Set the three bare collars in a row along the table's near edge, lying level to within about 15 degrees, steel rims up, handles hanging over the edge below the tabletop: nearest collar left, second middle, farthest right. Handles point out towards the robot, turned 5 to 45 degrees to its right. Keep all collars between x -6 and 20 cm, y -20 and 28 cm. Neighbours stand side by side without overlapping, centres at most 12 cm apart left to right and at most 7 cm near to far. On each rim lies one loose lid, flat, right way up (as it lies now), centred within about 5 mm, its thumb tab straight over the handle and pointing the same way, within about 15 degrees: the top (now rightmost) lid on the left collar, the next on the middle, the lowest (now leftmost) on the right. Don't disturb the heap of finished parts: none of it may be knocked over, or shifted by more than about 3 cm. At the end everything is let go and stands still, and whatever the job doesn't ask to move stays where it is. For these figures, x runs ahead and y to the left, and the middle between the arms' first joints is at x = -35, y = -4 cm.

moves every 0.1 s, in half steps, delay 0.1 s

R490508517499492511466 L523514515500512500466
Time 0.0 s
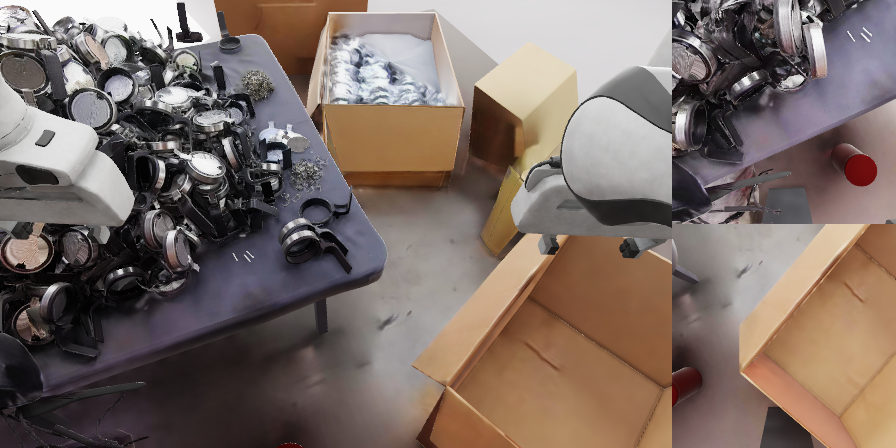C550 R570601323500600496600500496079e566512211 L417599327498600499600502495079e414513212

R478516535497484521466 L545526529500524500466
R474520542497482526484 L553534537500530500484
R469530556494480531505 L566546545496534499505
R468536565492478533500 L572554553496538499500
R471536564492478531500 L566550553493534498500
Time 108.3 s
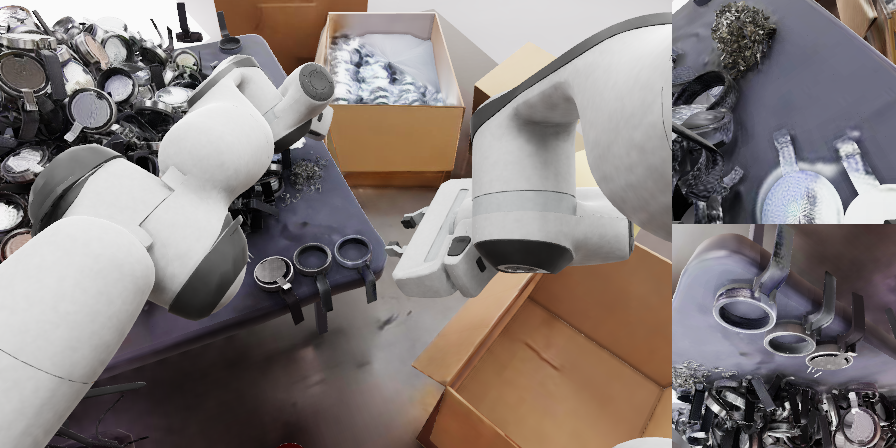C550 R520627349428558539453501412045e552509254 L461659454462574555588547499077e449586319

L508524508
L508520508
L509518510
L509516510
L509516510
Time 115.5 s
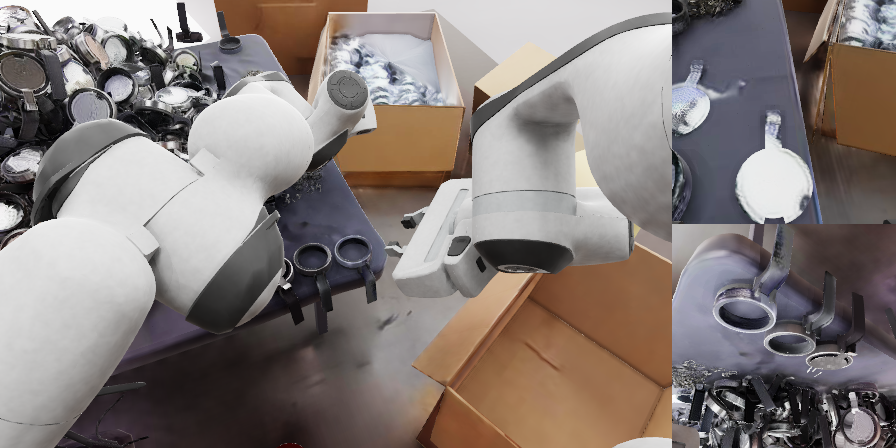C550 R520627349428558539453501412045e552509254 L488656439481581555596503528077e461572310

L502496506
L501500504
L503500503
L503502503
L501500504
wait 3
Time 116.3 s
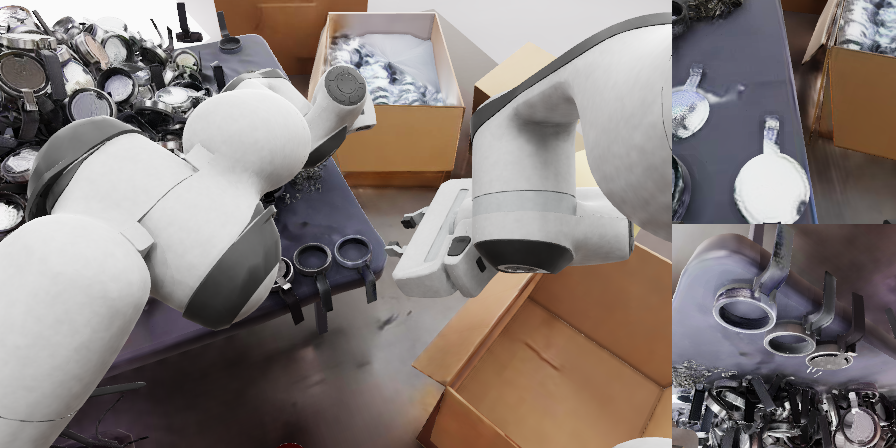C550 R520627349428558539453501412045e552509254 L488655439482581556596502528077e460571310

hold
hold
L501504502
L501504502
L501504502
L501504502
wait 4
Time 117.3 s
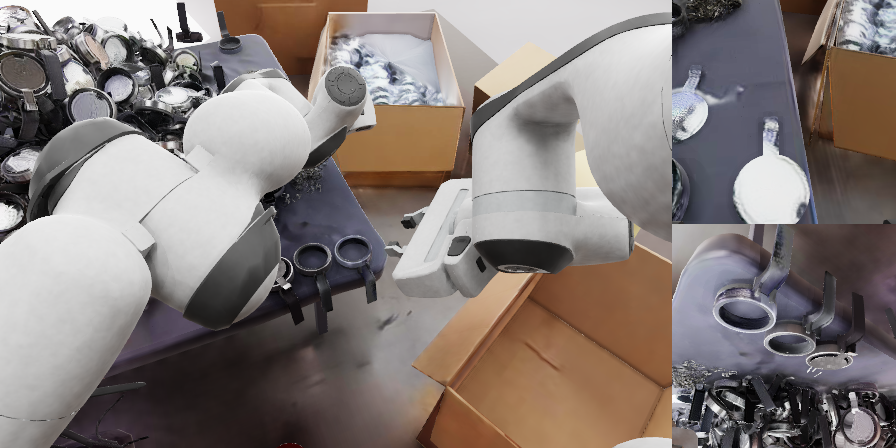C550 R520627349428558539453501412045e552509254 L488655440482581556596502527077e460572311

hold
hold
hold
L494512522
L487526545
L484538564
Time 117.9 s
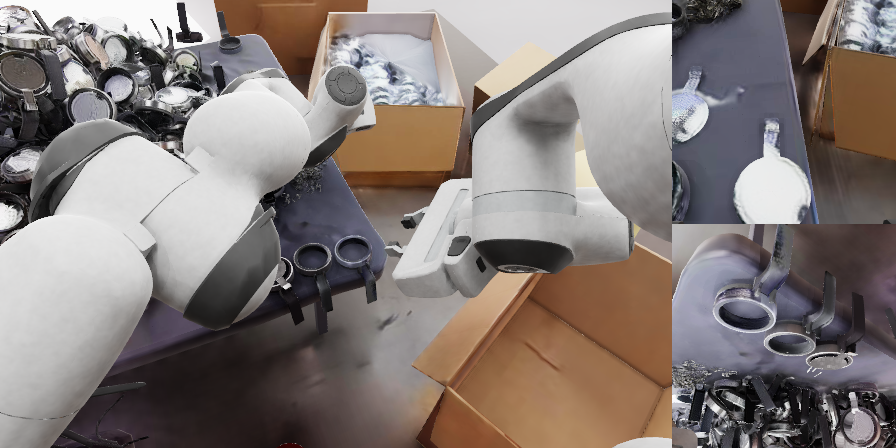C550 R520627349428558539453501412045e552509254 L488656441482581555596503528077e459574312

L484546573
L493540558
L501536543
L508530529503502495500
L514524515500502494500
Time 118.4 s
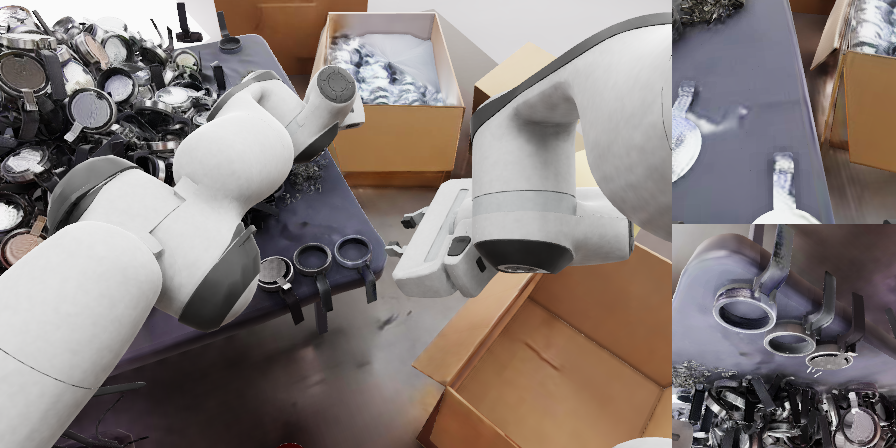C550 R520627349428558539453501412045e552509254 L483662450480581555596505528077e452589317

L514518507500502494500
L513516501498502494500
L510516497
L510516497
L507516496498500494500
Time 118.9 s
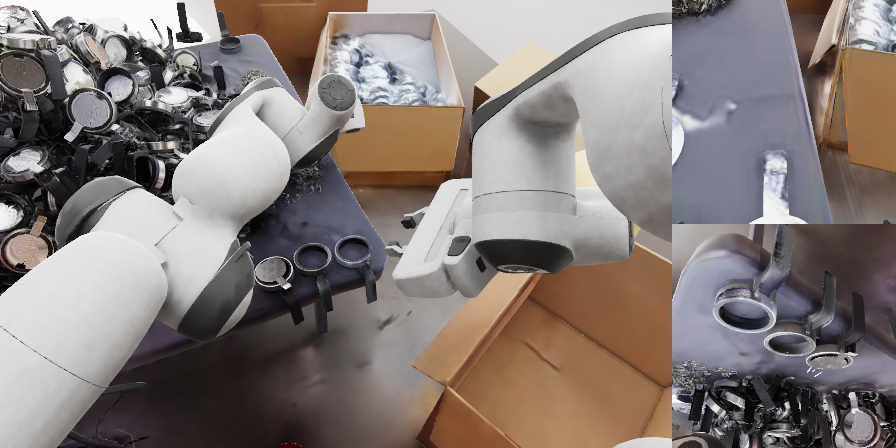C550 R520627349428558539453501412045e552509254 L483666452480580556596505527077e450597318

L507518496498500494500
L507520494498500494500
L507518496500500494500
L507516496500500494500
L508510498500500492500
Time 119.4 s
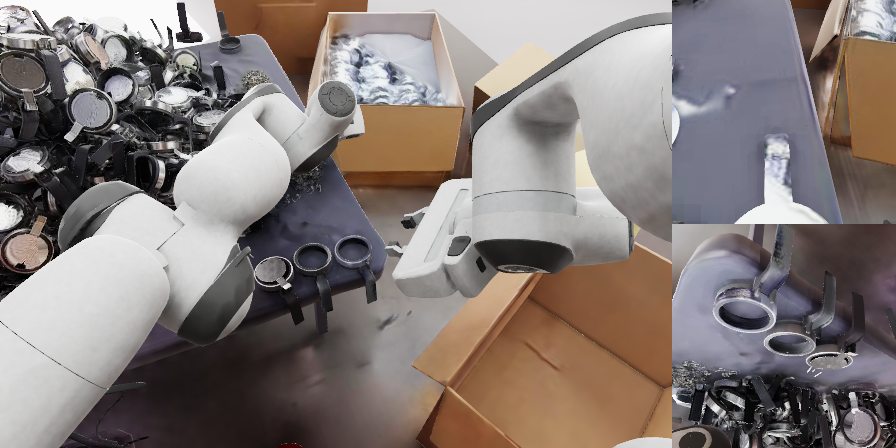C550 R520627349428558539453501412045e552509254 L483669451480581555596505527077e449599318

L508508498500500492500
L508506498502500491500
L510506497502500491500
L507508496500498492500
L507510496500498494500
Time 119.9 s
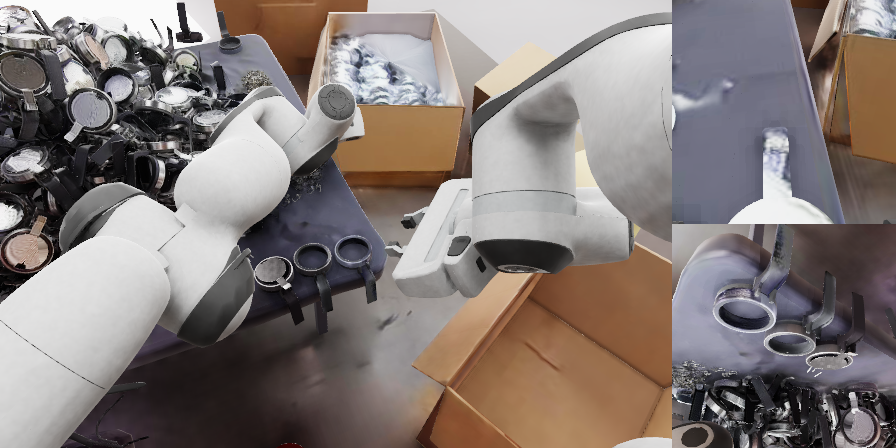C550 R520627349428558539453501412045e552509254 L483670451480581556596505526077e449599318

L507508496500498494500
L507506496500498494500
L508502498500498492500
L508502498502498491500
L508502498502498491500
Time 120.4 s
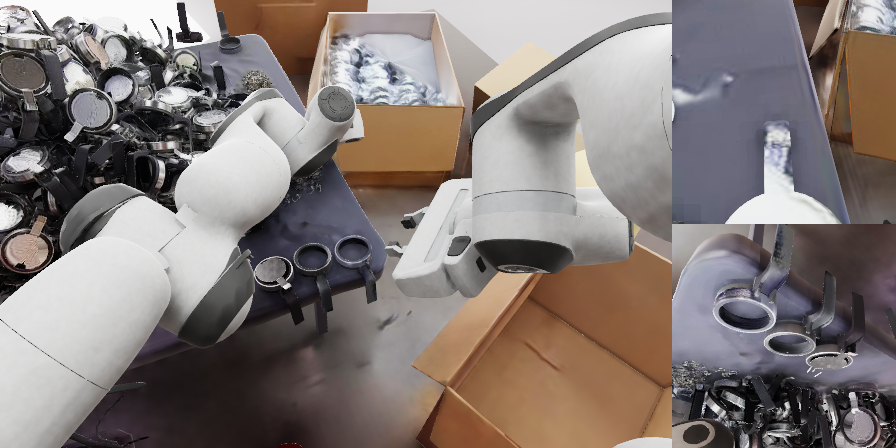C550 R520627349428558539453501412045e552509254 L483671450480581555596505526077e449600318

L506502498500498494500
L503504497
L501502496
L501502496
L501502496500500500495
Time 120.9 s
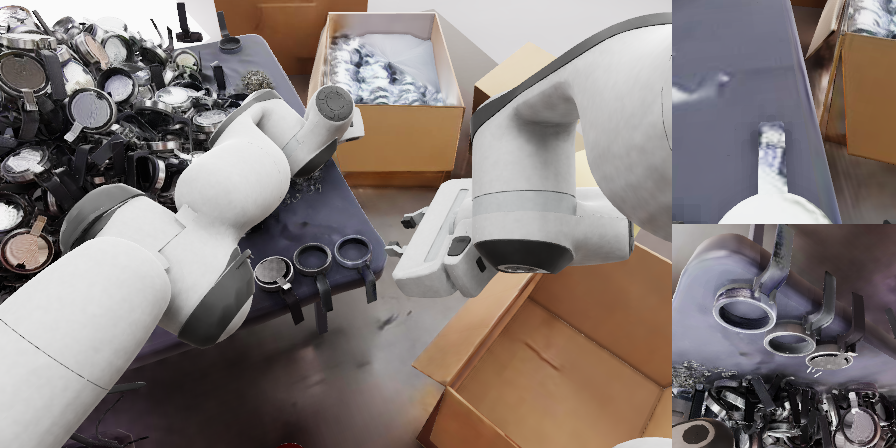C550 R520627349428558539453501412045e552509254 L484671451482581556596502527077e449600318

L501502496500500500495
L501504496500500500493
L501504496498498501493
L501504496498498501495
L503504495498498501493
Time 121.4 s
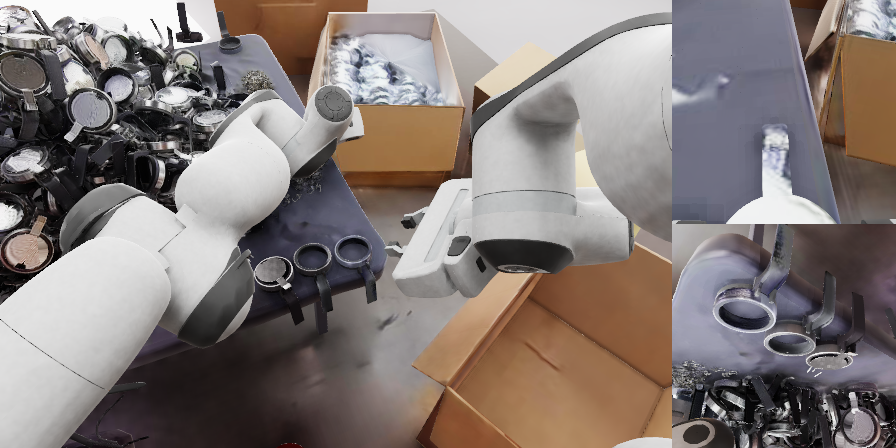C550 R520627349428558539453501412045e552509254 L484671451483581556596502527060e449600318

L501504496498498501493
L500502494498498501493
L498500492498498501493
L498500492498498501495
L498498492498498501495e504496499
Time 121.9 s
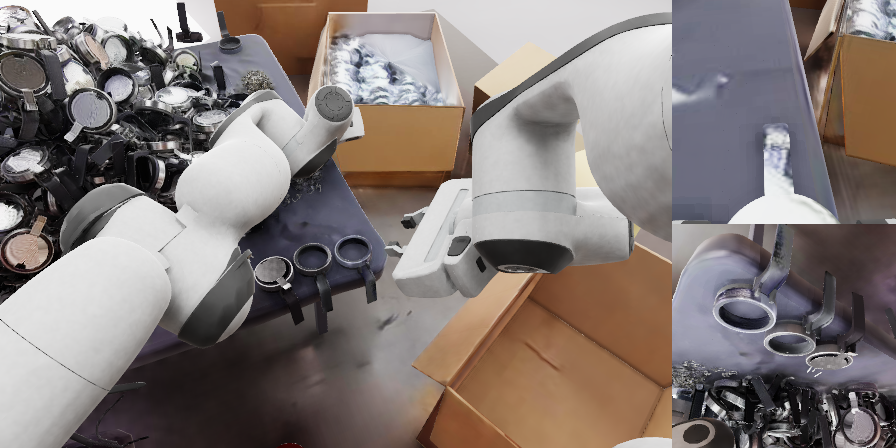C550 R520627349428558539453501412045e552509254 L484671451483581556596502527056e450599318

L501474489498498501506e520448497
L503448487e527420493
L508406477498488501500
L514368467497478503500
L516376442494464502500
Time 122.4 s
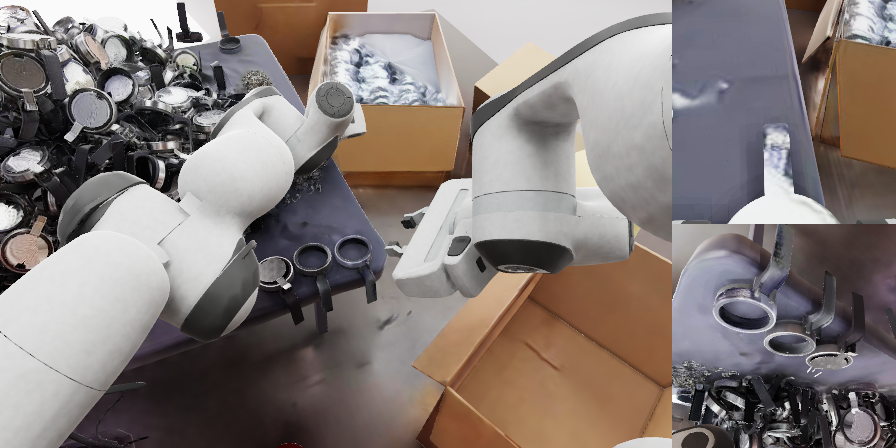C550 R520627349428558539453501412045e552509254 L485666450483581557596500528056e453592317

L513402418490454503500
L503442427490462503500
L499462419490460501500
L494468417492454500500
L495468410491448498500
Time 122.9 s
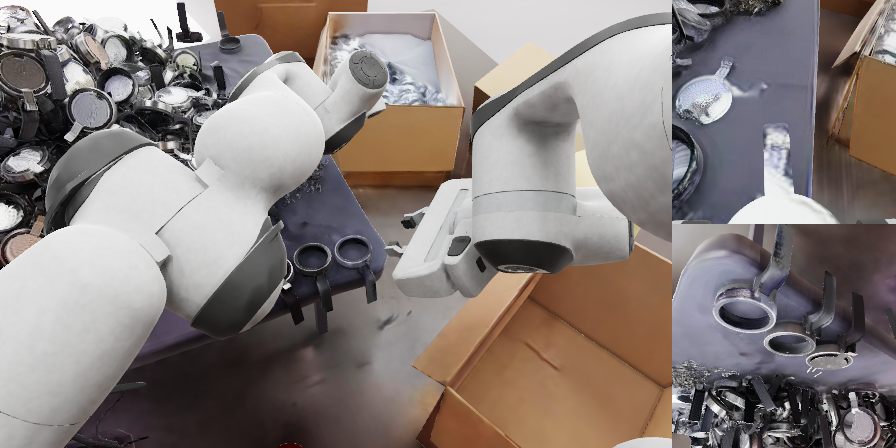C550 R520627349428558539453501412045e552509254 L490652438471583548587501550056e462574310

L500460407491446498500
L504462406493444496500
L502466406493444496500
L499472409495444495500
L496476414495444495500
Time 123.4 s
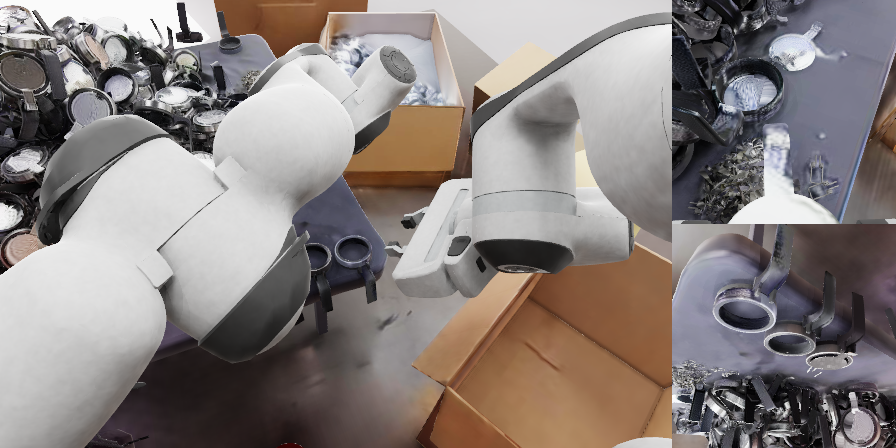C550 R520627349428558539453501412045e552509254 L492649422460586532564502577056e469566302

L492480417495444495500
L493482419497444495500
L492482423497444497500
L492482423497444497500
L492482425499444498500
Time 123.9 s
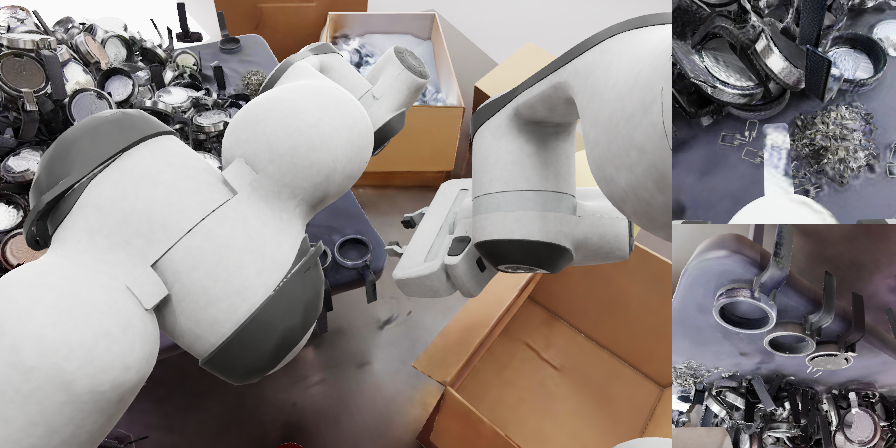C550 R520627349428558539453501412045e552509254 L492649407454588514533502594056e472561297

L491482428499444498500
L490484430499444498500
L490486432499444498500
L489488435500444500500
L487488437500446500500
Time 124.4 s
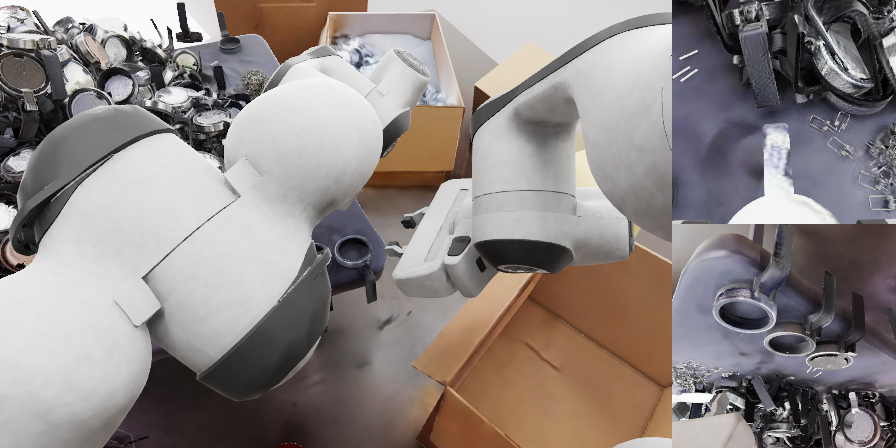C550 R520627349428558539453501412045e552509254 L492650394454589497497502600056e473558293

L488488439498446501500
L488486441499444502500
L489484443499444502500
L489484445499444502500
L490484447499444504500
